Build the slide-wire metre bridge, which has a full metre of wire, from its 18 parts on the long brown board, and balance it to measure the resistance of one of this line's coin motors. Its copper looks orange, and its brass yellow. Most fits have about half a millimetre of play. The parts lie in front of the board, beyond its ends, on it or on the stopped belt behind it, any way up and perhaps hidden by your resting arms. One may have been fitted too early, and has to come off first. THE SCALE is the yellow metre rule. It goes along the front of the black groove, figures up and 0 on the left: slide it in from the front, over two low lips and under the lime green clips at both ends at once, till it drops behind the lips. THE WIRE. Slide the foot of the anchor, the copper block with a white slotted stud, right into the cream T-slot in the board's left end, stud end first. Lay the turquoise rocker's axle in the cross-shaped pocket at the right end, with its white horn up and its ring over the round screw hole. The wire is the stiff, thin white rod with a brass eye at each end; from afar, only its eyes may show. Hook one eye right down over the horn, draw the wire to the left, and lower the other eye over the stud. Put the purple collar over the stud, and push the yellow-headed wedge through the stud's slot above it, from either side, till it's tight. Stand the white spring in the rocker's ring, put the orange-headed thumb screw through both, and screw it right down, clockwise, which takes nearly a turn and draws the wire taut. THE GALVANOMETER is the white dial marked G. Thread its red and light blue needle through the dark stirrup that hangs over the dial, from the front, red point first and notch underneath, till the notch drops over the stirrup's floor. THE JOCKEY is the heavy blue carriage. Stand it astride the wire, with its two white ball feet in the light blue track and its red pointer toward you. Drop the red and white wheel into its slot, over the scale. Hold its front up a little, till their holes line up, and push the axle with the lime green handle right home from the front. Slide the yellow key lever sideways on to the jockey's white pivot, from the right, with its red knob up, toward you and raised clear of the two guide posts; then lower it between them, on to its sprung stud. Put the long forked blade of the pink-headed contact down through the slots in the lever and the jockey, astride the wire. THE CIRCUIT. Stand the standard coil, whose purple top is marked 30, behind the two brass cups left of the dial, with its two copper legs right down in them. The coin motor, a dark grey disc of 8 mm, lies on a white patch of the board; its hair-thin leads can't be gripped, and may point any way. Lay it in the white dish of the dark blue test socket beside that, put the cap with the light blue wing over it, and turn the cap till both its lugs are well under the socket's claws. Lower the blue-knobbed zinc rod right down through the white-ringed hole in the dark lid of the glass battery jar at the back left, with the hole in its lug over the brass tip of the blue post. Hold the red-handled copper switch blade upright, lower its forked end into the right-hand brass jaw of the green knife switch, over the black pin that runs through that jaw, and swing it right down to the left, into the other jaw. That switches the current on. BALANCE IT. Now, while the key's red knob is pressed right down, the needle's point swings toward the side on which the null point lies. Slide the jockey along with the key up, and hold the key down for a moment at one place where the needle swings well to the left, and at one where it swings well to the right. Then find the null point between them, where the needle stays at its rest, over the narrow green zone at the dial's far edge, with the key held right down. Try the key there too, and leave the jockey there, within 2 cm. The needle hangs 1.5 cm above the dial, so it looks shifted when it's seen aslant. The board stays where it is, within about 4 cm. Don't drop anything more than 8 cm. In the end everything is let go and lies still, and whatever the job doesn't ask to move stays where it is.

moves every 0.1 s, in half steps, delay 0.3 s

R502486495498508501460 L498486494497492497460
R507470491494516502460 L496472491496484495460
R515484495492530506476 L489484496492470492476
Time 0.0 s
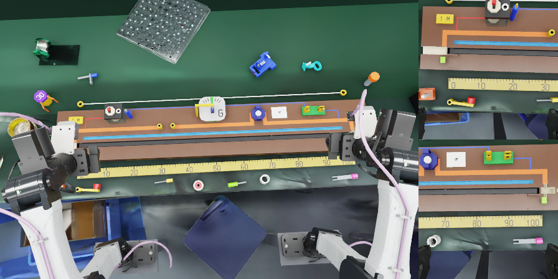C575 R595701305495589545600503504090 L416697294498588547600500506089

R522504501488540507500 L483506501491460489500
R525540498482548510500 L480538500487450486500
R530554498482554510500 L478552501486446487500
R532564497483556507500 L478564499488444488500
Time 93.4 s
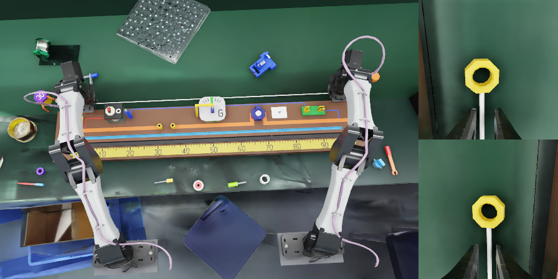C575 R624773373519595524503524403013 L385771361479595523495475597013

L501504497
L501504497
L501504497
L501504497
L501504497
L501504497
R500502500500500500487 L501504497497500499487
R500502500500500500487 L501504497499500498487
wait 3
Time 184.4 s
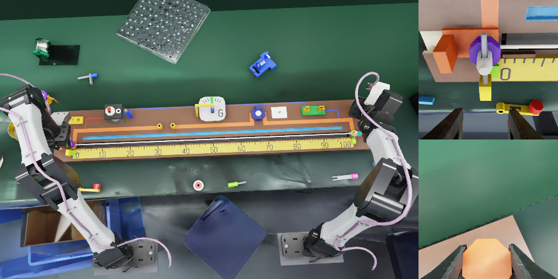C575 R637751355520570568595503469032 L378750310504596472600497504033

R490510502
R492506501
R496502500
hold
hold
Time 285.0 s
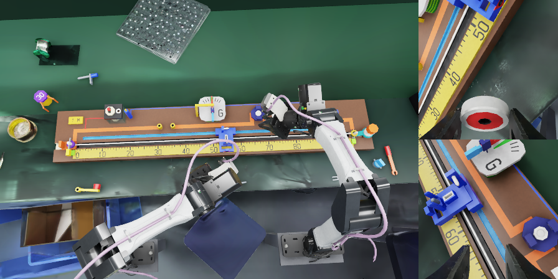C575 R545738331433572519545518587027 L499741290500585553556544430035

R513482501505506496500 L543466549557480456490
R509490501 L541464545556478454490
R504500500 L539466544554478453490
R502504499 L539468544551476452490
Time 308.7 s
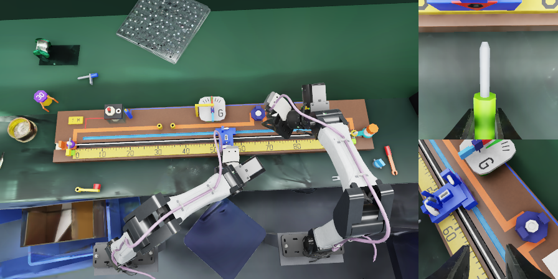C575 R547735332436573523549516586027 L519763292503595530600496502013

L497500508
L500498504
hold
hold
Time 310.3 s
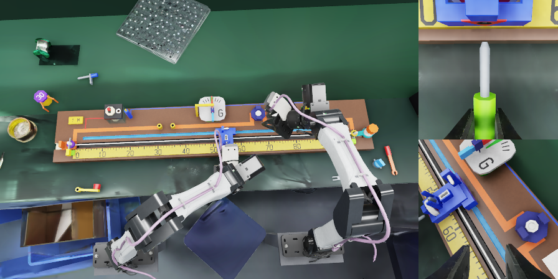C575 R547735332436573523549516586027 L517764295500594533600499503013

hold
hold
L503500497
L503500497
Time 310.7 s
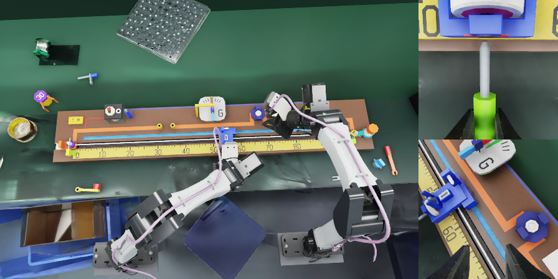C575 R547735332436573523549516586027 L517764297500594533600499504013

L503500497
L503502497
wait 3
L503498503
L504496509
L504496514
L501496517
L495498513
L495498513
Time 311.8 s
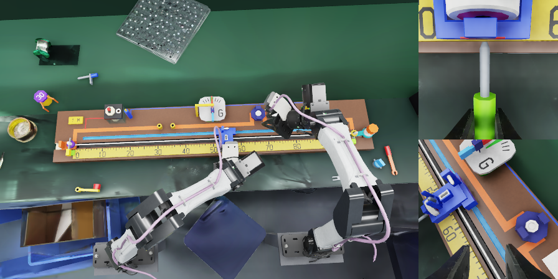C575 R547735332436573523549516586027 L518764297500594533600499503013

L495498513
L497496512
L497496512
L497496512
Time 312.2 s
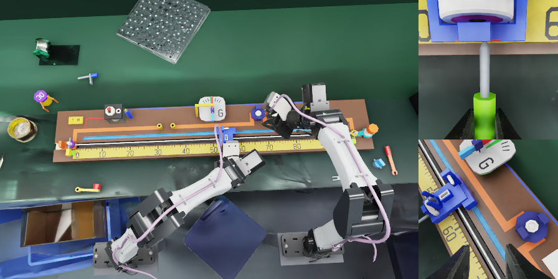C575 R547735332436573523549516586027 L518764298500595531600499502013

L497496512
L498496512
L498496512
L498496510
L498496510
L498496510
L498498510
L498498510
L498498510
L498498510
L498498510
L499498509
L499498509
L499498509
L499498507
L499498507
L499498507
L499498507
L500500500
L502504495
L503504492
L503506488
L504508483
L505508481
L505506476
L503502471
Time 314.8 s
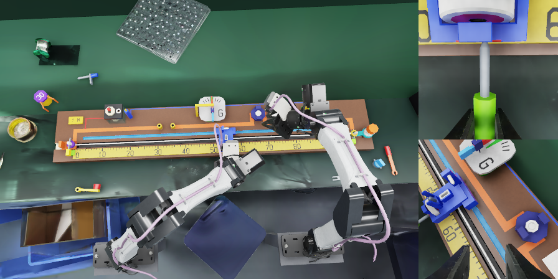C575 R547735332436573523549516586027 L518764298500595531600499503013

L503500471
L503500471
L504496470
L503496471
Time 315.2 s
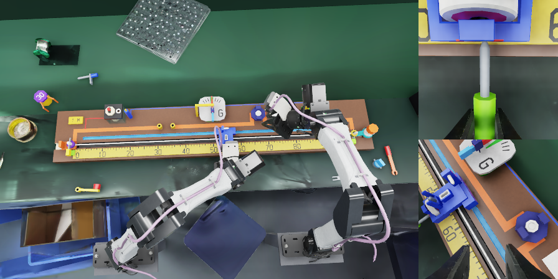C575 R547735332436573523549516586027 L518765298500594533600498504013

L503496471
L503496471
L503496471
L503494472496504500490
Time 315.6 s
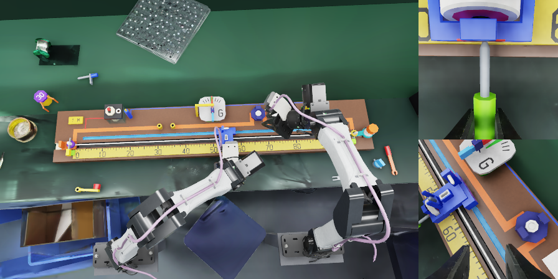C575 R547735332436573523549516586027 L518766298500594534600499505013

L507492475493504499490
L508494477493504499490
L503500481493504499490
L501504487493502499490
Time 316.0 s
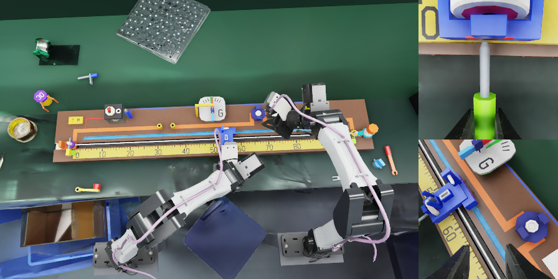C575 R547735332436573523549516586027 L517765297499593536600499505013

L500504489493502499490
L499504492
L500504496
hold
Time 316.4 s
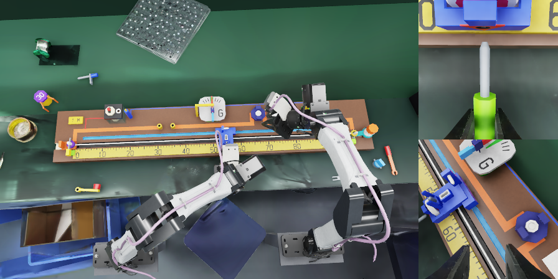C575 R547735332436573523549516586027 L518764296500594535600499504013

hold
hold
hold
L496496506
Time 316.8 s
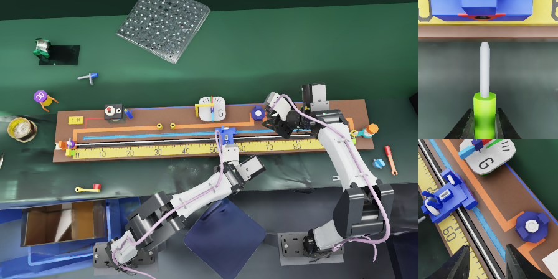C575 R547735332436573523549516586027 L518765295500595533600499504013

L494492511
L495492509
L499494507
L499492507
L501492506
L501492506
L501492506
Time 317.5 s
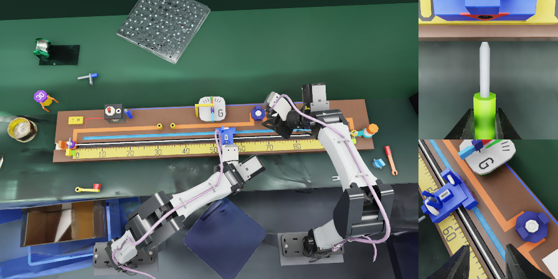C575 R547735332436573523549516586027 L517765295500595532600499503013

L501492506
L502494506
L502494506
L503496503
L503498503
L503498503
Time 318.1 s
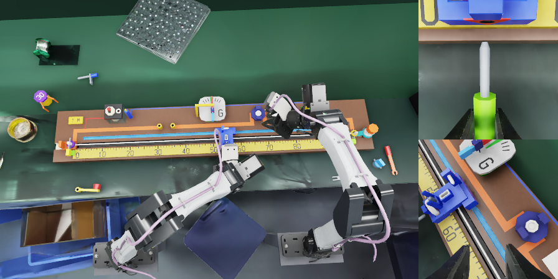C575 R547735332436573523549516586027 L517764295500595532600499503013

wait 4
L500500504
L498500512
L498500516
L496502517
L497506514
L497510514
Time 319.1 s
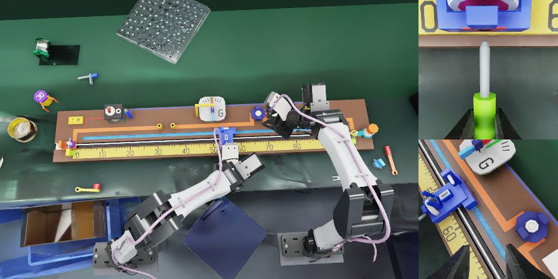C575 R547735332436573523549516586027 L517763297501594533600498503013

L497510514
L497512514
L497514514
L499514513
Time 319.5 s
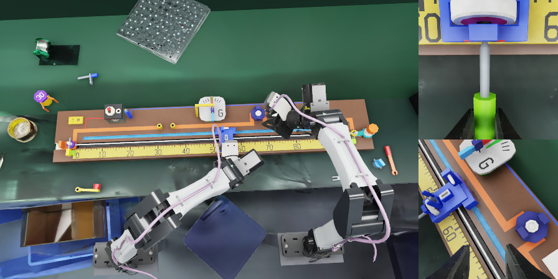C575 R547735332436573523549516586027 L517762298501595532600498503013

L499514513
L499514513
L499514513
L499512513
L499508513
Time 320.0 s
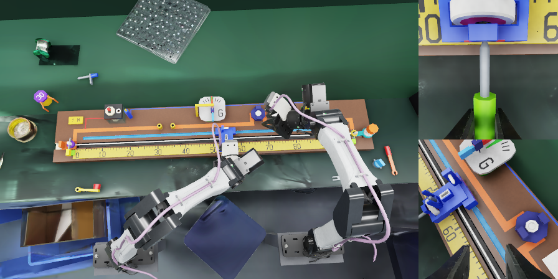C575 R547735332436573523549516586027 L517762298501595531600498502013

hold
L499502492
L499502492
L499502492
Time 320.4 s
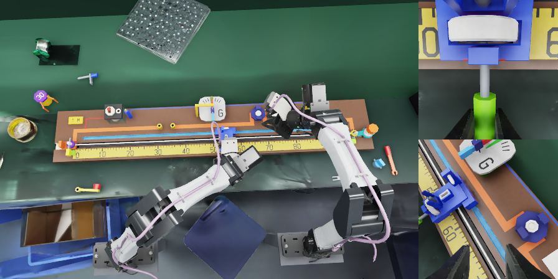C575 R547735332436573523549516586027 L517763300501595532600497504013

L497502493
L498502494
L496502495
L496502495
L496502495
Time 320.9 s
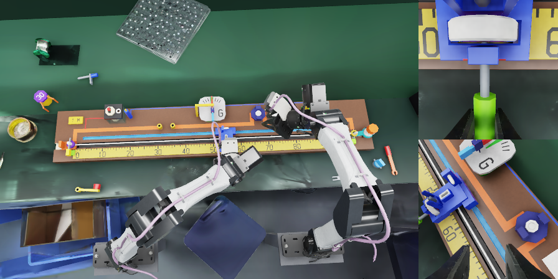C575 R547735332436573523549516586027 L517763300501594533600498504013

L496502495
L496498495494498502490
L498494494489498500490
L498488496485498500490
L503482497480500500490
L503486497481500497490
L501492493485500496490
L502500488488500497490
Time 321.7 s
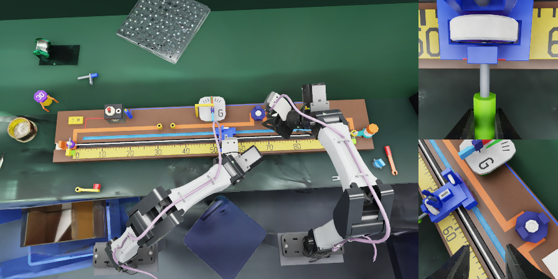C575 R547735332436573523549516586027 L517763300499595532600500504013

L502500488490500498490
L502500490490500498490
L502500490490500498490
L503500492492500497490
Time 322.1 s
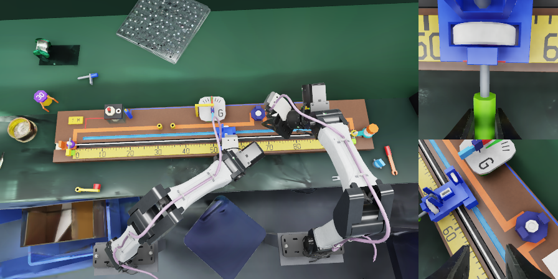C575 R547735332436573523549516586027 L517761301499596529600500504013

L503500492494500496490
L502500495
hold
hold
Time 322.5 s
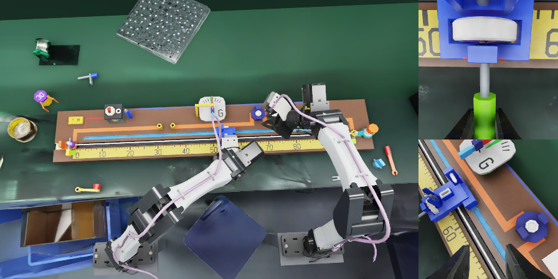C575 R547735332436573523549516586027 L517761300499597526600499505013

hold
hold
hold
hold
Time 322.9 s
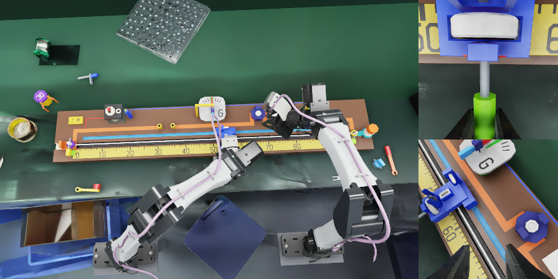C575 R547735332436573523549516586027 L517762300500597524600499505013

hold
L502496506498502501490
L500494511496502500490
L501492513
L502498514
L501504513
L499508513
L501508513
L499508513
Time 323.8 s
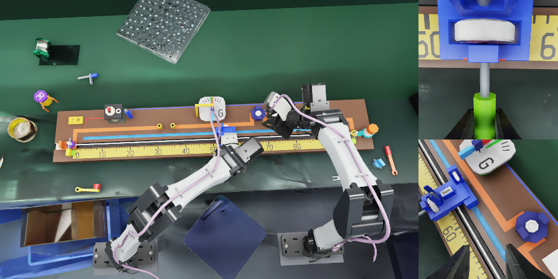C575 R547735332436573523549516586027 L517760301501597523600498505013

L501508513
L501508513
L501508513
L501508513
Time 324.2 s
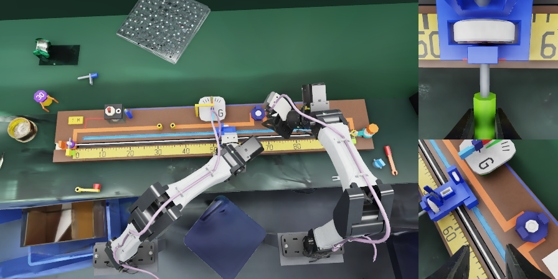C575 R547735332436573523549516586027 L517760301501598522600498504013

L501508513
L501502508
hold
hold
hold
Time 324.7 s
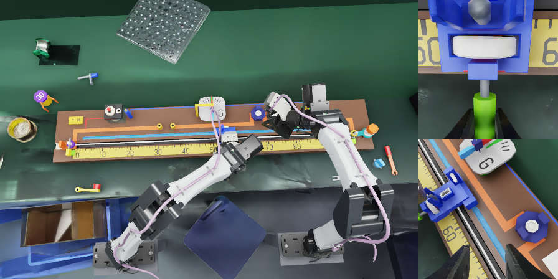C575 R547735332436573523549516586027 L517761302501598521600498504013

L500502504
L499502509504500500490
L500504511
L499504513504500500490
L498504516
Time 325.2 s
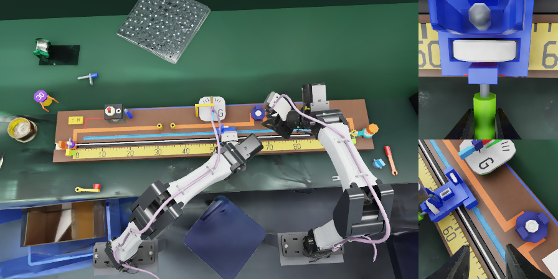C575 R547735332436573523549516586027 L517761303501598522600499504013

L497502519
L499502522
L498502527
L500502526
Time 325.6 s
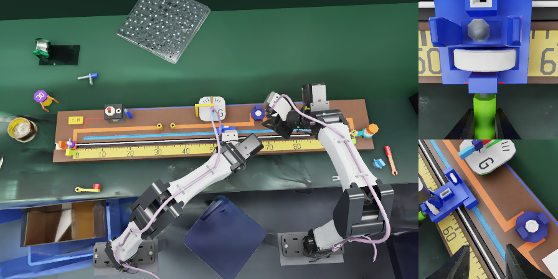C575 R547735332436573523549516586027 L517761304500597524600499504013

L500504524506498498490
L502506519507498495490
L503506516507498495490
L503506516507498495490
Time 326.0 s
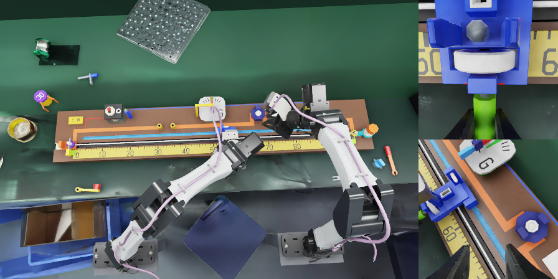C575 R547735332436573523549516586027 L517761304499597522600501503013

L503506516507498495490
L503506516507498495490
L503506516507498495490
L503506516507498495490
L503504516507498495490
L503504516505498496490
L503504516505498496490
L503504516507498495490
L503504516507498495490
L503504516505498496490
L502504514505498496490
L502504514505498496490
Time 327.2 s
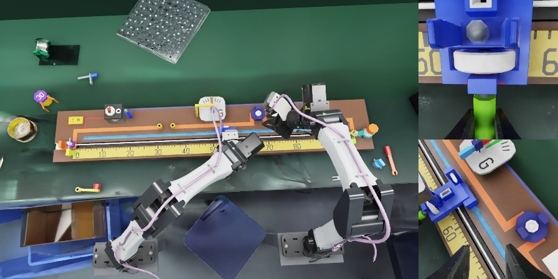C575 R547735332436573523549516586027 L517761304499597523600501503013

L501504506505498496490
L499504498505498496490
L500502500505498496490
L499500498
L500498500
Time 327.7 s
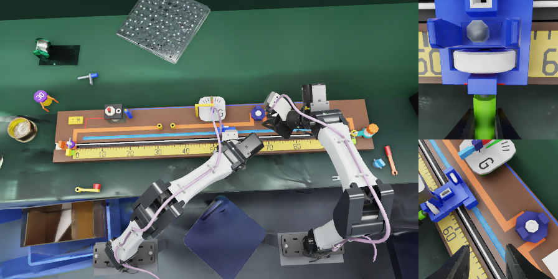C575 R547735332436573523549516586027 L517761304499597524600500503013

L502500499
L503502501
L503502503
L502504504
L501506506
L499506507
L497506508
L497504508
L494502507
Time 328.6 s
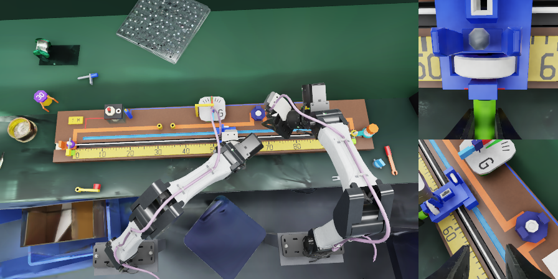C575 R547735332436573523549516586027 L517761305500597525600499503013

L496500506
L496498506
L498500505
L499502507
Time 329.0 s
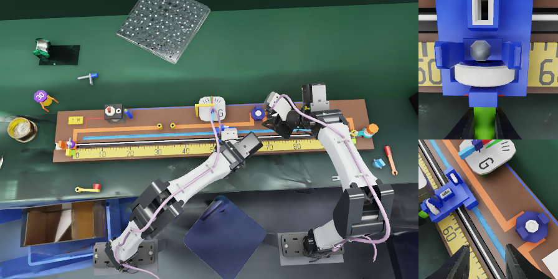C575 R547735332436573523549516586027 L517761306501597526600498504013

L500502504
L500502500
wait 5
L499500498498500501524
L502500499500500500524
L501498497500500500519
L499492492
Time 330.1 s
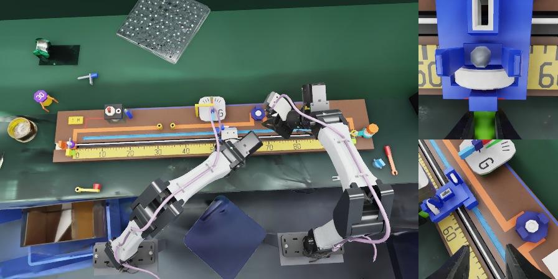C575 R547735332436573523549516586027 L517761307501597526600498504015

L496478486
L494468481
L495444478
L495422474
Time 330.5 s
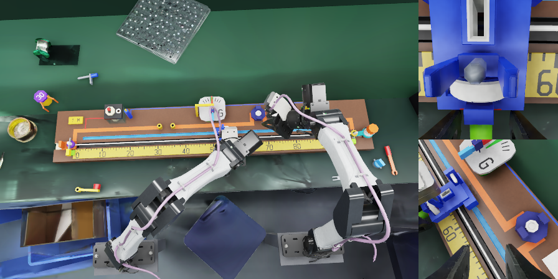C575 R547735332436573523549516586027 L518762308502596526600497505035

L496426476
L492440477
L489454474
L491458473
L494458476
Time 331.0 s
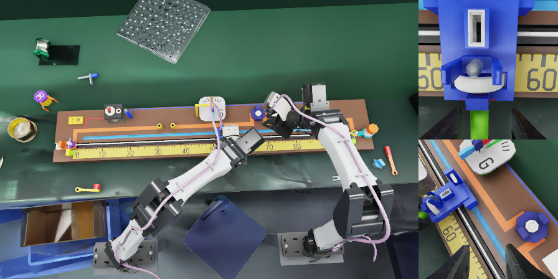C575 R547735332436573523549516586027 L518758308501596526600497505035

L496456480
L498460481
L499474487
L497492493
